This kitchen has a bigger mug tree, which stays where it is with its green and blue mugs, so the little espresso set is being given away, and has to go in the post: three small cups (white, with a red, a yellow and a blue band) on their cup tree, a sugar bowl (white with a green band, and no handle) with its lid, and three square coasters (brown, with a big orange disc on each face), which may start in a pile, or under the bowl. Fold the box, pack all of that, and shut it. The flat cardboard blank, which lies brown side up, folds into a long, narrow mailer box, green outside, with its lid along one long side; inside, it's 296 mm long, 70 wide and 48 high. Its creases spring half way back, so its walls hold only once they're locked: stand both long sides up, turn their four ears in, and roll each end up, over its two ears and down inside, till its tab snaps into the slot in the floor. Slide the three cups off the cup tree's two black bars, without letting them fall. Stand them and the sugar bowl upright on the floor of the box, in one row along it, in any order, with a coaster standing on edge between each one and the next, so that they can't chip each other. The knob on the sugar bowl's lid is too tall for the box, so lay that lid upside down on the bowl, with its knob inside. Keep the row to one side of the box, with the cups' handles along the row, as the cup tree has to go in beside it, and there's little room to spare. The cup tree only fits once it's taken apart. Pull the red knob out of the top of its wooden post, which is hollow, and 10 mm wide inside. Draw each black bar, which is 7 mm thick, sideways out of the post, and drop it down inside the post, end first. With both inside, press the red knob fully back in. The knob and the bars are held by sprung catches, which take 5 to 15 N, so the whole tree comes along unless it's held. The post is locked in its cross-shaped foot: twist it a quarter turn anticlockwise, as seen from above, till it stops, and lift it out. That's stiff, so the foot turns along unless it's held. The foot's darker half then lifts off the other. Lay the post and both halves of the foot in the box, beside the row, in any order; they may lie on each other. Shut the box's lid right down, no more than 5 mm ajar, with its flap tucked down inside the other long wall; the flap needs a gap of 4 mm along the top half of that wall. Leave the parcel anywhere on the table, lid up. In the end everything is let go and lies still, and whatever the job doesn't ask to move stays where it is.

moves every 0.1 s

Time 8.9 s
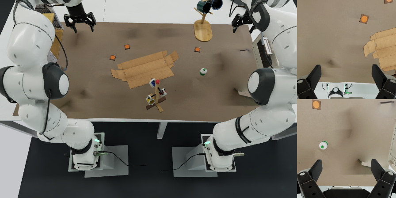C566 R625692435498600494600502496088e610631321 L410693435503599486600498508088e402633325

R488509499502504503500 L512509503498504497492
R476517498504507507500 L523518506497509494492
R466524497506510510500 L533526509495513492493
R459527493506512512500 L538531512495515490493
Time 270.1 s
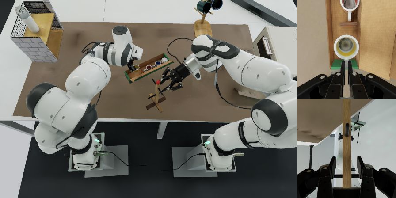C566 R515720365422543454551500414042e605628302 L470744410505600504549501413007e431635301

L506519503500500497493
L505527501500500497493e483494525
L504530501499500497493
L504528501499500496493
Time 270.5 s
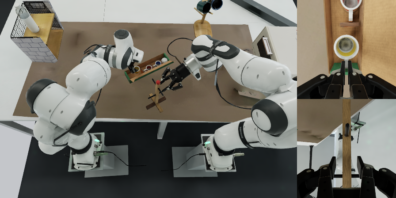C566 R515720365422543454551500414042e605628302 L470751410504600506549503413007e429635305

L505525501499500496493
L505520502499500496493
L506517502499500496493
L506511501499500497493
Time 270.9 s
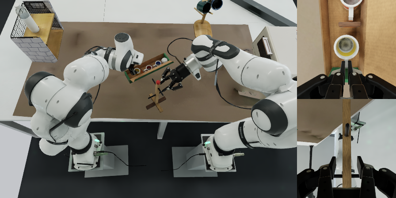C566 R515720365422543454551500414042e605628302 L471756411505600505549502413007e426634311

L505507501500500497493
L504503501500500497493
L504502501
L503502500
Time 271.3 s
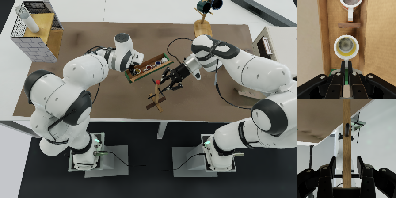C566 R515720365422543454551500414042e605628302 L471757411506600505549501413007e425634312

L503502500
L504504499
L504506498
L504507497
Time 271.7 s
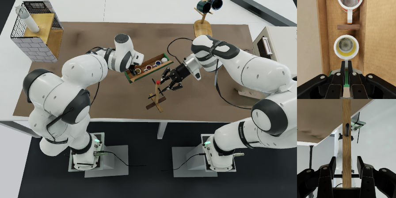C566 R515720365422543454551500414042e605628302 L472758411507600505549501413007e424634313

L503507497
L502506498
L502506499
L503504500
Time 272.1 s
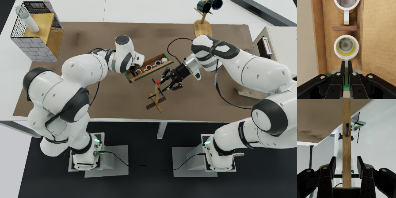C566 R515720365422543454551500414042e605628302 L473759410508600505549500413007e423634315

L504503501
L505502502
L505500503
L506499504
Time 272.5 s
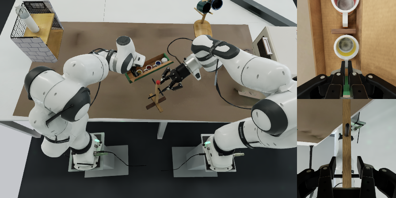C566 R515720365422543454551500414042e605628302 L475760410508600505549501413007e424634316

L506499503
L505499503
L503499502
L502499501
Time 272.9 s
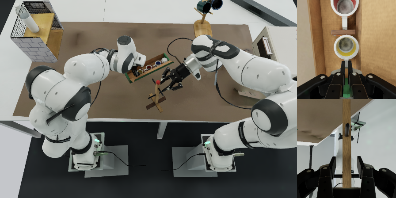C566 R515720365422543454551500414042e605628302 L476760411508600505548501413007e425634316

hold
hold
hold
L501499501499499500514
L501499501499499500510
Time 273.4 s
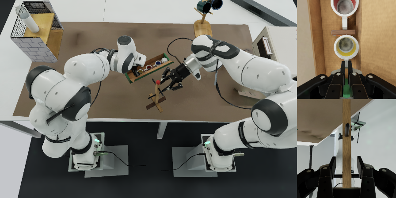C566 R515720365422543454551500414042e605628302 L476760411508600505549500413007e425634316

L500499501499499500510
hold
hold
L498501501
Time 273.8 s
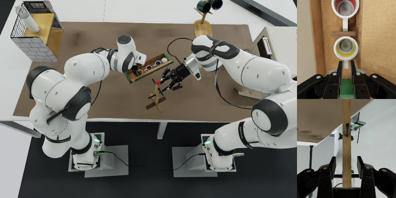C566 R515720365422543454551500414042e605628302 L477760410509600504550499413017e425634316

L498501501
L498501501
hold
hold
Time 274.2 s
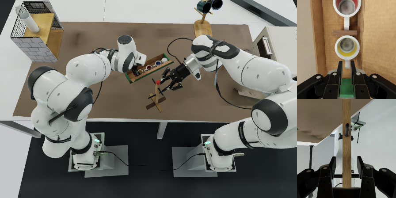C566 R515720365422543454551500414042e605628302 L476760411508600504550500414017e426635316

hold
hold
hold
hold
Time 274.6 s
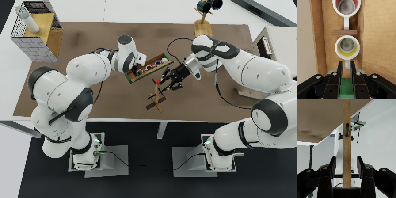C566 R515720365422543454551500414042e605628302 L476760411508600504549500413017e426635316

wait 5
L501495500
L501490500
L499481502
L497475503
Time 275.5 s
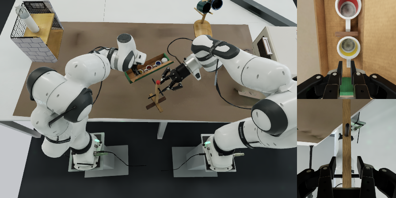C566 R515720365422543454551500414042e605628302 L476757412508600505550500413017e426634314

L499466499500496501500
L501460494500493502500
L502467493501492502500
L503464490502486504505
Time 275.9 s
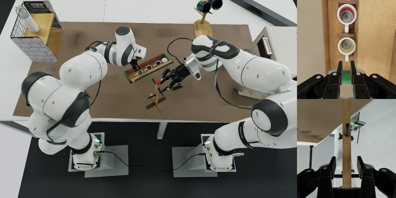C566 R515720365422543454551500414042e605628302 L478746411510599503552497415017e425634309

L503462486503480505505
L501465486504480506505
L500462485505478506500
L500460485505477506500
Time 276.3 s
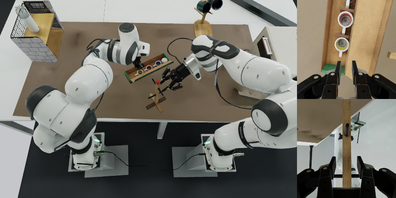C566 R515720365422543454551500414042e605628302 L481735408507600507566501424022e431636297

L498465486504478505500e514511461
L498463486504477504507e511511464
L499462485503476503507
L498466487502478502506
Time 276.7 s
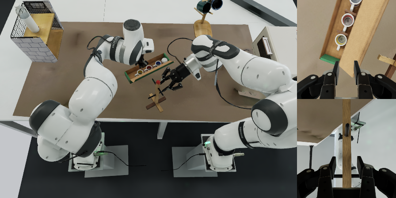C566 R515720365422543454551500414042e605628302 L483725404502599511577505437029e435639287

L499464487503477501500
L500462486504476501500
L499467487504477501500
L501466484504476502506
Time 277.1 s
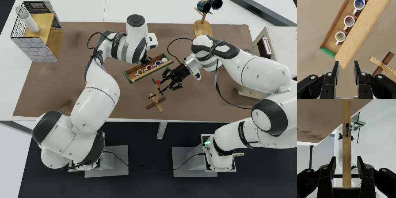C566 R515720365422543454551500414042e605628302 L486713400500599513588506452029e437642281

L502465482505474501506
L501472485504477501506
L503473481505476501500
L505474477505474501500
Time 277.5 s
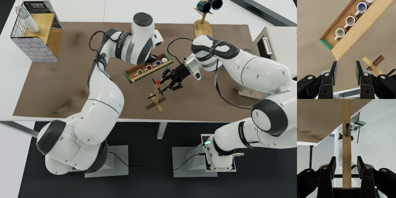C566 R515720365422543454551500414042e605628302 L490703394496599517595508470036e440645275

L502480481504478500500
L505481478505477500505
L508483475506475500505
L505487478505477500500
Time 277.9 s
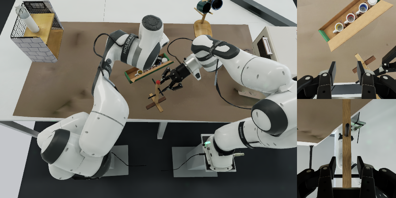C566 R515720365422543454551500414042e605628302 L495697387493598519599509489041e443650270

L508488475506477500500e505516479
L511490472507476499500e505518478
L509493475506477499500
L512493472507477499500
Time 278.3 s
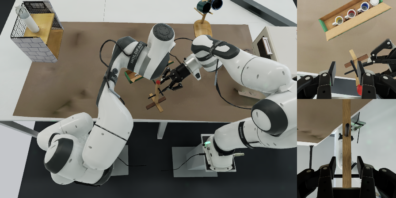C566 R515720365422543454551500414042e605628302 L502694376490597522599508510041e444655263

L513493472507475499500
L511494476507477499500
L511492477508477499505
L510491479508477499505
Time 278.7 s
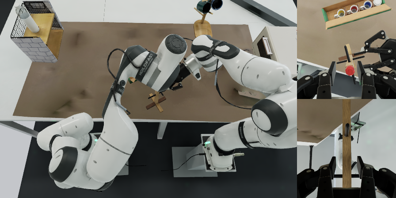C566 R515720365422543454551500414042e605628302 L508692365487596525596506528044e446660259

L509490481507478498505
L505491488506482499500
L503492493506483498500
L501493497505482498500
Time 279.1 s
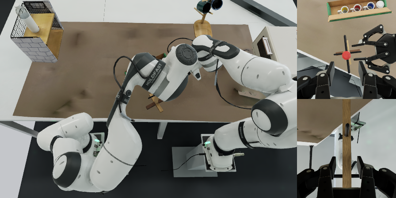C566 R515720365422543454551500414042e605628302 L512690359485595528592503539046e447663256

L498494501504485498500
L495499507503488499500
L493503511503491499500
L491507513502492500500
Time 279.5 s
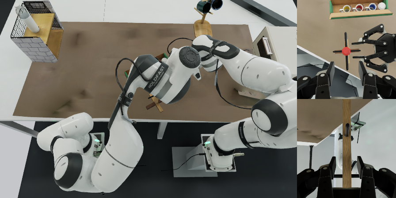C566 R515720365422543454551500414042e605628302 L513689357484595528589501545046e448664256

L490509513502493500500
L490510514503493499500
L489511514503493499500
L489509514503493499500
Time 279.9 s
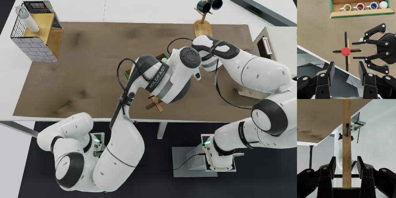C566 R515720365422543454551500414042e605628302 L513692357483595527589503545046e449665256

L489507514503493499500
L490504514504494498500
L490503514504494498500
L490502514504494498500
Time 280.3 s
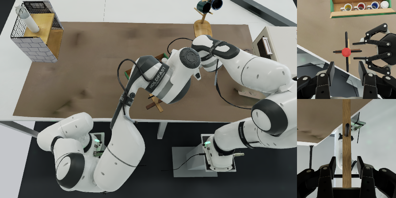C566 R515720365422543454551500414042e605628302 L513693358483595527589503546046e449665256

L490502513504494498500
L491501511503495499500
L493500507502496499500
L495498504502498500500
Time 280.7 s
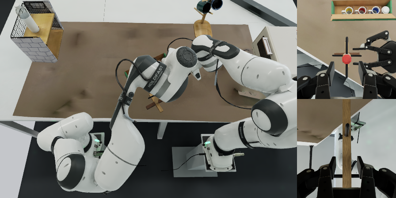C566 R515720365422543454551500414042e605628302 L511694360483594528587501550046e449666255

L498498501
hold
hold
hold
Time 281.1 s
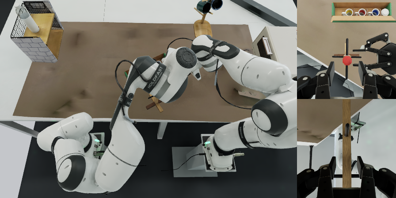C566 R515720365422543454551500414042e605628302 L510693361483594530586500551046e449667255

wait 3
R495503497500501500500 L499506502
R489506494500502501500 L498513504499501500500
R485508492 L498518506
R482510490500503501500 L498523507499503500500
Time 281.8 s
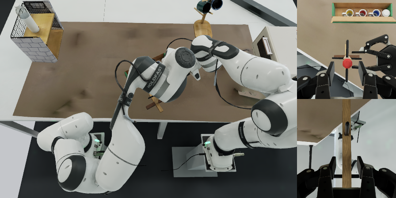C566 R513720364422542454551499414042e605628302 L509695362482594530586500551046e449667255

R482512490500503500500 L499522505499503500500
R484513491501503500500 L499520503499503500500
R488511494501503500500 L500514500499504500500
R492508496501503500500 L501509499499504500500
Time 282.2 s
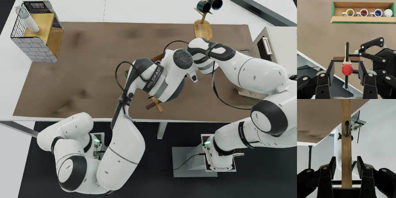C566 R510722362422542454551499414042e604628302 L509699364482594529586500552046e449668254

R494507498501503500500 L503506498499504500500
R495506498501503501500 L503505498499504500500
R495506498501503501460 L503505499499504500460
R495506498501503501460 L503505499499504500460
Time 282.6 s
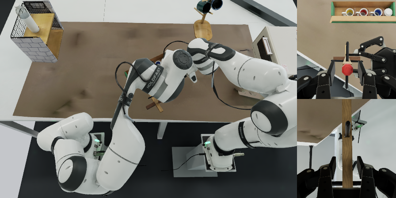C566 R509722363421542455550499413034e604628302 L509700364483594529586500551035e449668254

R496506497501502500460 L502504499500503500460
R498504497501501500475 L501503499500502500474
R499503498501500500481 L501503499500501500482
R499503498501500500481 L501503499500500500482
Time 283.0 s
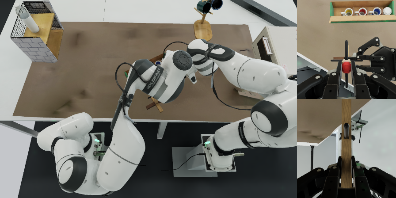C566 R509722362421542455549499413019e604628302 L509700364483594530587501549019e449668253

R499503498501500500481 L501503499500500500482
R499503498 L501503499
R499503498 L501503499
R499503498 L501503499
R499503498 L501503499
R499503498 L501503499
R499503498 L501503499
R499503498 L501503499
R499503498 L502503499
R499504498 L502496499
R499506498 L502489499
R499507498 L502482499
R499509497 L502476499
R499509497 L502469499
R499509498 L502463499
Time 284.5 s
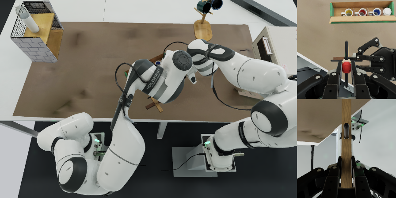C566 R509722362420541456548499412019e604628302 L509699364483594531587500549019e449669253

R500509498 L503457499
R500509498 L502458499
R500507498 L492477498497499502490
R501506498 L482495498497499502490
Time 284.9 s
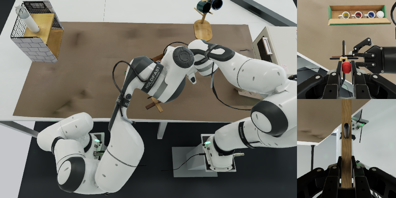C566 R508722362420541456548499412019e604628302 L510691363485593533588497548019e449668254

R501505498 L471511496496499503490
R501504498 L463522493497499503490
R501503498 L458528490498499502490
R501503498 L465520492
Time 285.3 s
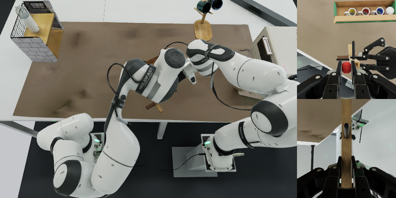C566 R508722362420541456548499412019e604628302 L503698361485595528588500548019e446668250

R501503499 L464521492
R501503499 L464522493
R501503499 L461527493
R501503499 L469521495e482512480
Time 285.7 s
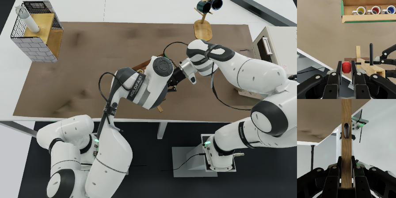C566 R508722362420541456548499412019e604628302 L493706359484594529588501548019e440672244

R501503499 L471524494e482513480
R501503499 L472527493
R501503499 L470532492
R501503499 L477525494
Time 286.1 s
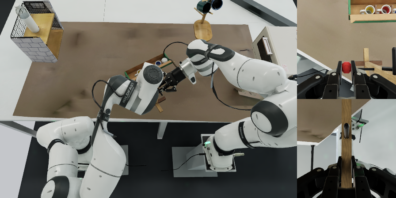C566 R508722362420541456548499412019e604628302 L486713358483594529587501549019e436675239

R501503499 L478528494
R501503499 L480532493
R501503499 L478538493
R501503499 L483530494
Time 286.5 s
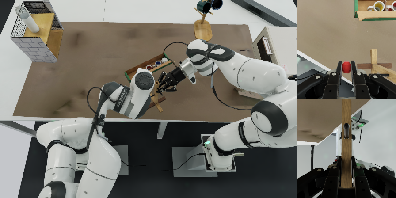C566 R508722362420541456548499412019e604628302 L479723356484594529587500549019e431679234

R501503499 L484533494
R501503499 L485536494
R501503499 L485542494
R501503499 L487534494
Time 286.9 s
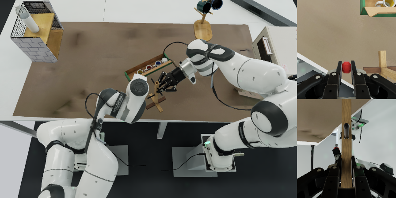C566 R508722362420541456548499412019e604628302 L475733355484594529587499549019e427683231

R501503499 L487535494e485508492
R501503499 L487537493e484507492
R501503499 L487542492
R501503499 L489535491
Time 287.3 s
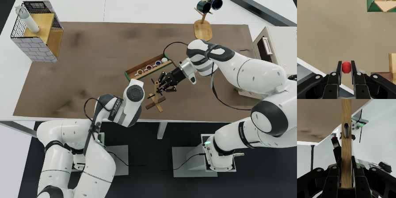C566 R508722362420541456548499412019e604628302 L470744355484594530587499549019e424686229

R501503499 L491532491
R501503499 L495528492
R501503499 L497527492
R501503499 L498525492
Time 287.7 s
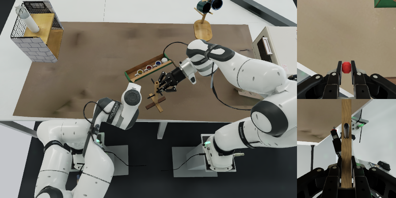C566 R508722362420541456548499412019e604628302 L467752354485594530587499549019e422687228

R501503499 L500519492
R502503499 L502517492
R502503499 L503515491
R502503499 L504516491
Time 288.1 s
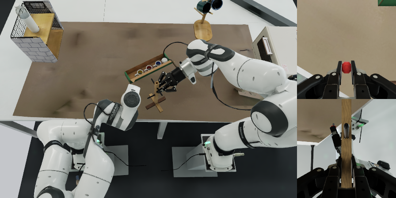C566 R508722362420541456548499412019e604628302 L466755355484594531587498549019e421688228

R502503499 L504516491
R502503499 L505516490
R502503499 L505517490
R502503499 L505514490
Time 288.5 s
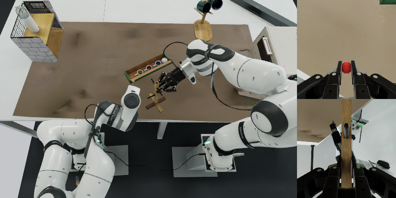C566 R508722362420541456548499412019e604628302 L466757355484594531587498549019e422689228

R502503499 L505512490
R502503499 L506509489e499499500
R502503499 L506508489e499499500
R502503499 L506508489
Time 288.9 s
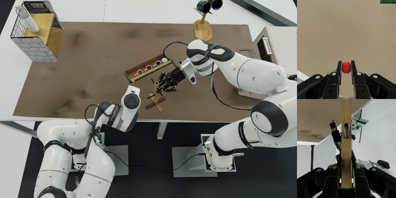C566 R508722362420541456548499413019e604628302 L466759355484594532587498549019e421689227

R502503499 L505508489498501502490
R502503499 L505507490
R502503499 L505505491
R502503499 L505502493
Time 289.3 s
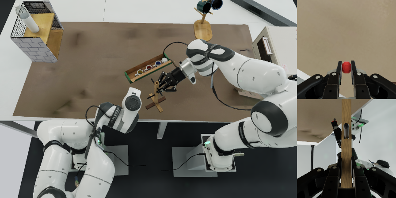C566 R508722362420541456548499413019e604628302 L466760353483593531588500548019e421690227

R502503499 L504501496
R502503499 L503500498
R502503499 L502500499
R502503499
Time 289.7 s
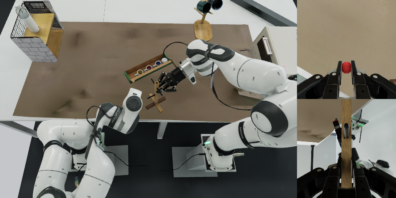C566 R508722362420541456548499413019e604628302 L467761352483594530588500548019e420690227

R502503499
R502503499
R502503499
R502503499
R502503499 L500503501
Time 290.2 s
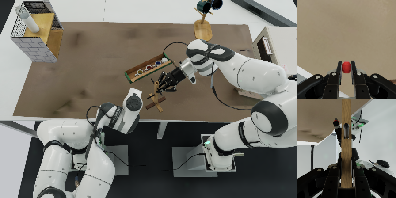C566 R508722362420541456548499413019e604628302 L467761352483594530588500548019e421690227

R502503499 L500506500
R502503499 L500509499
R502503499 L501511499
R502503499 L501510499
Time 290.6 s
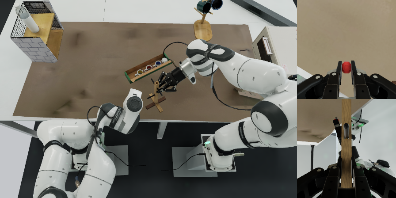C566 R508722362420541456548499413019e604628302 L467762352482594530587501549019e421690227

R502503499 L502507500
R502503499 L502504501
R502503499 L502502502
R502503499 L502502502
R502503499 L502503502
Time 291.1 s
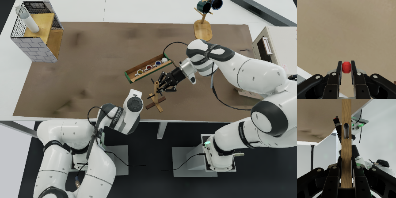C566 R508722362420541456548499413019e604628302 L467763352482594530587501549019e421690227

R502503499 L502505502
R502503499 L501506502
R502503499 L500506501
R502503499 L499505501
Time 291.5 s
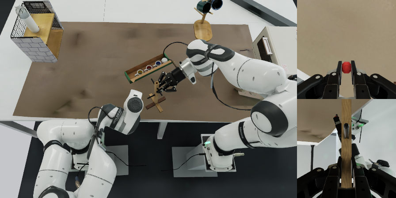C566 R508722362420541456548499413019e604628302 L468765352483594530587501549019e422690227

R502503499 L499505501
R502503499 L499504501
R502503499 L498504500e501503499
R502503499 L498504500e501503499
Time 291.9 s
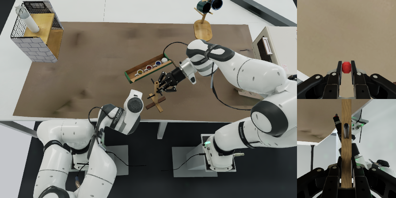C566 R508722362420541455548499413019e604628302 L468765352483594530587500548019e422690227

R502503499 L498504500
R502503499 L498504500
R502503499 L498504500
R502503499 L498504500499501500518
R502503499 L498504500499501500518
R502503499 L498504500499501500518
